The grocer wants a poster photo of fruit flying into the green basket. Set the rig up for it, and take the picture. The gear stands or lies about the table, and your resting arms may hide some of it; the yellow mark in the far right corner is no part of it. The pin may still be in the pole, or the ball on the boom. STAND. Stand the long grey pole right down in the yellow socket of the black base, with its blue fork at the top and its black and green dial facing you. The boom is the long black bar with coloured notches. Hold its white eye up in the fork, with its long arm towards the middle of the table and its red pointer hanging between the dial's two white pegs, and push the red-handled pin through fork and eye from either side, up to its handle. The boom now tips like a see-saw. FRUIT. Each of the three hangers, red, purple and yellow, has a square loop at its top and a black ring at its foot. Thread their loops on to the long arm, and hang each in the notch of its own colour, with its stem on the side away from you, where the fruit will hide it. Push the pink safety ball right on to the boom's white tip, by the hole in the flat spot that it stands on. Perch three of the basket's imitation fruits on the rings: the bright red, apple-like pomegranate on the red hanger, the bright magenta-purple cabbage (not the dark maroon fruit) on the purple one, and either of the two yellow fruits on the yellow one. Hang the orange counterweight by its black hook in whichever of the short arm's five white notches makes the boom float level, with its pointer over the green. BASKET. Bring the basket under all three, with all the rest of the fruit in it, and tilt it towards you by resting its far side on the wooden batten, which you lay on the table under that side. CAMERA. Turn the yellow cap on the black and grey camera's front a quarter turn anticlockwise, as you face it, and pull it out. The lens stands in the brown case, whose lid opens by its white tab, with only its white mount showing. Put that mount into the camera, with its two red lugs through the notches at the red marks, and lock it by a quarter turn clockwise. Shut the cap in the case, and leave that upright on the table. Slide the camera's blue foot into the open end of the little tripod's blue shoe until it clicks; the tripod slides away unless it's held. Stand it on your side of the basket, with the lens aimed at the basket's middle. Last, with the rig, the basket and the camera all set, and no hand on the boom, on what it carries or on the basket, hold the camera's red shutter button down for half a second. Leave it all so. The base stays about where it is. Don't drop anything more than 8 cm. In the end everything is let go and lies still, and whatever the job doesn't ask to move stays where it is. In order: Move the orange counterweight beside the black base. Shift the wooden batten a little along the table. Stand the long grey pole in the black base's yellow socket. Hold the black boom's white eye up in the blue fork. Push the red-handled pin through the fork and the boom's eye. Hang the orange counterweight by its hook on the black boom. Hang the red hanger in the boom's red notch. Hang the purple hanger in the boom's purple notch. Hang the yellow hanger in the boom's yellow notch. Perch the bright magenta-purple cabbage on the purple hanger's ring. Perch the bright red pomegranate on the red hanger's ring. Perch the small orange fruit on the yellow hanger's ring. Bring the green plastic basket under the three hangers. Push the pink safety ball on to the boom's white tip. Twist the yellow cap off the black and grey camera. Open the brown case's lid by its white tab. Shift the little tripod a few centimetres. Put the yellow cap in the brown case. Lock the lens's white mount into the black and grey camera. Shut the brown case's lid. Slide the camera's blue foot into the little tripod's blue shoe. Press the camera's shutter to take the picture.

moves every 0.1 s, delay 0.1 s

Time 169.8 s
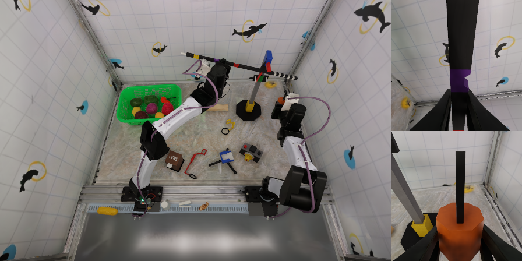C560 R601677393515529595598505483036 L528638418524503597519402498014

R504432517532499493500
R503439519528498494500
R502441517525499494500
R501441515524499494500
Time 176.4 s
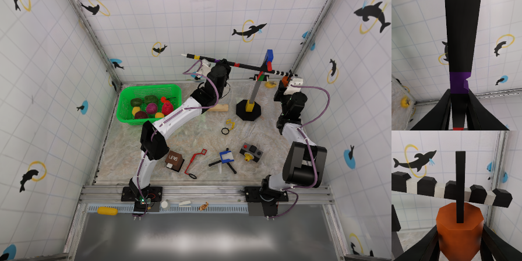C560 R603660410514498599599504486036 L529638418525502597519402497014

R500503500 L498500501
R500504500 L498500501
R500504500 L498500501
R503505501 L498500501
R505505503498501500500 L498500501
R505505504 L498500501
R506505506 L498500501
R507506507 L498500501
R508506508 L498500501
R508506509
R507506510
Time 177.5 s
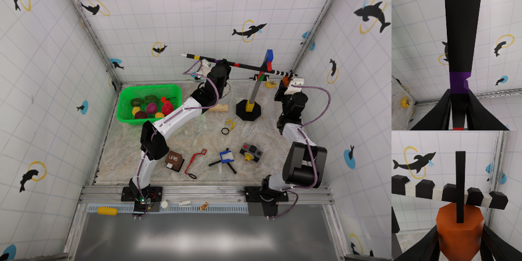C560 R604660409515498599599504485036 L529638418524502597519402497014

R505505510
R504504510
R504502509
R504502509
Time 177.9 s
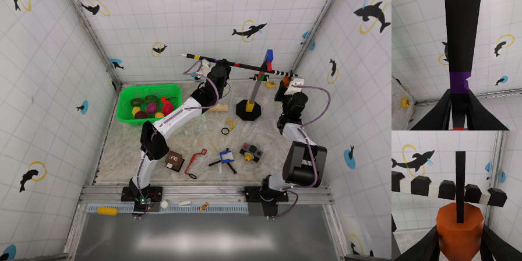C560 R604661410515499599599504485036 L529638418524502597519402497014

R504502509
R503503507
R502503503
R501502501
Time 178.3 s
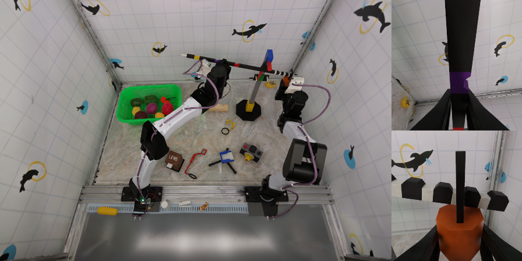C560 R605661412516499599599504485036 L529638418524502597519402497014

R500500501
hold
hold
hold
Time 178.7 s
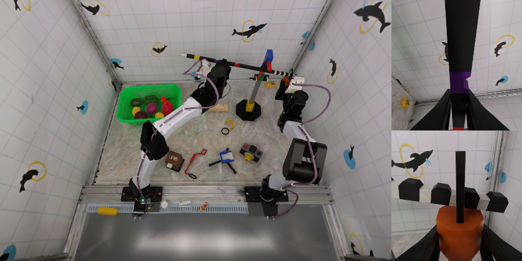C560 R605661412515499599599504485036 L529639418524502597519402497014

R500502500
R500502500
R499503501
R499504502500499500500
R498504503
R498503504
R498499502
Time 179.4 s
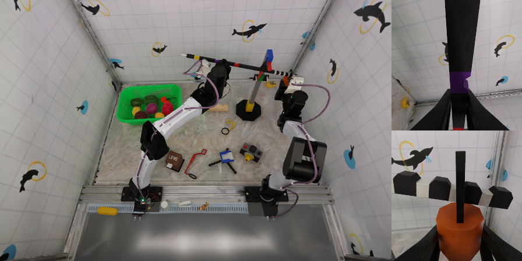C560 R605663413515500599599504485036 L529639418524502597519402497014

R498496502
R498493501
R498493501
R498493501
R498493500
R498494500
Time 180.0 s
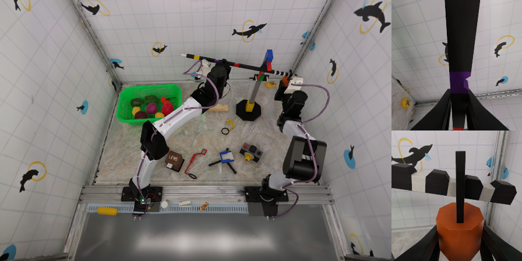C560 R605663413515501599599504485036 L529639418524502597519402497014

R499495500
R499497500
hold
hold
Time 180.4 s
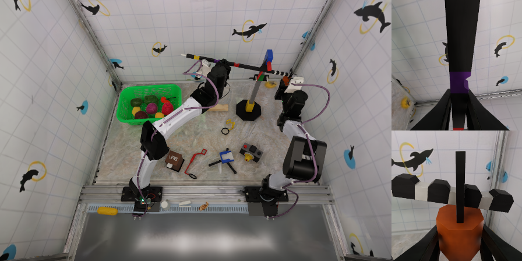C560 R605662413515499599599504485036 L529639418524502597519402497014

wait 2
R499503499
R497504498
R497507498
R497510498498500501500
R497513498
R497518498497500501500
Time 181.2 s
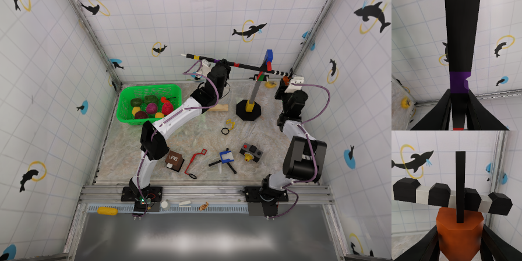C560 R605661413515498599599503485036 L529639418524502597519402498014

R497517498497500501500
R497520498497500501500
R497523498496500501500
R497523498496500501500
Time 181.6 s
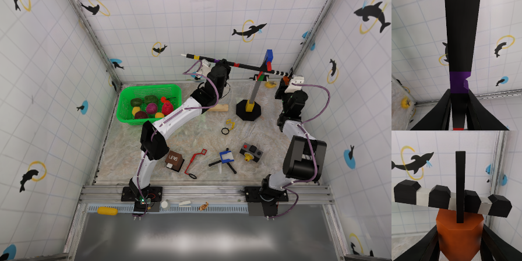C560 R605661413515496599599503486036 L529639418524502597519402498014

R497522498496500501500
R497519497497500501500
R497517497
R497517497497500501500
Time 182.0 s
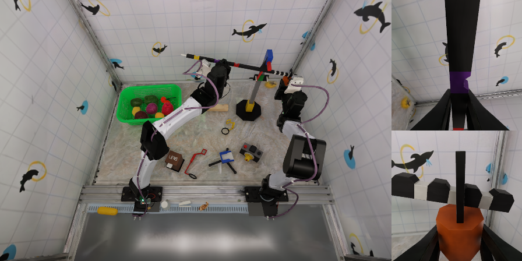C560 R605662413515496599599503486036 L529639418524502597519402498014

R497517497496500501500
R497516498496500501500
R497510499
R498506500
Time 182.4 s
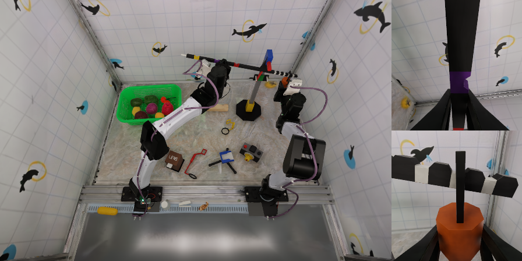C560 R605665413514498599599504486036 L529639418524502597519402498014

R500503500
R501502500
R502502500
R502502500
R502502500
R502502500
R501502500
R501502500
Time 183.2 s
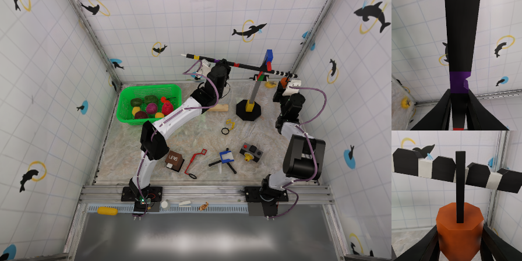C560 R604666413514499599599504486036 L529639418524502597519402498014

hold
hold
hold
R500501500500500500521 L500500500500500500533
R500501500500500500521 L500500500500500500533
